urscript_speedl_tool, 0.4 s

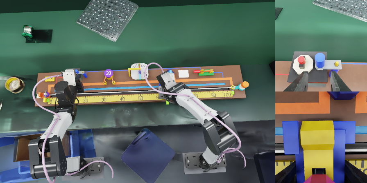R 153 1022 285, 0 96 29, 100 -1 4, 50. L -320 948 346, -4 48 88, 100 0 4, 25. Camera 1084, 0 96 27, 100 0 0

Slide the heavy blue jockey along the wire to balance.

speedl(in_tool([-0.001, -0.015, 0.000, 0.00, 0.00, 0.00]), a=5) # right
rq_move(234) # right
speedl(in_tool([0.000, 0.000, 0.000, 0.00, 0.00, 0.00]), a=5) # left
rq_move(184) # left
